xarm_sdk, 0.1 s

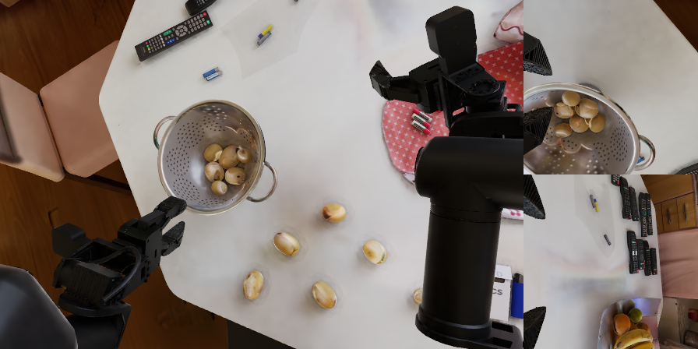R 486 -321 213, 78 25 -58, 28 -96 -5, 95. L 254 125 169, 46 -18 -87, 79 -36 49, 38. Camera 130 -228 915, 23 24 -94, -9 -96 -26
right.set_servo_cartesian([486.2, -320.7, 212.7, -175.3, -54.6, 12.2])
right.set_gripper_position(850)
left.set_servo_cartesian([253.6, 124.6, 168.6, 150.7, -1.4, 66.2])
left.set_gripper_position(346)

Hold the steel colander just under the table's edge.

left.set_servo_cartesian([247.7, 120.4, 167.6, 150.9, 0.1, 67.0])
left.set_gripper_position(349)
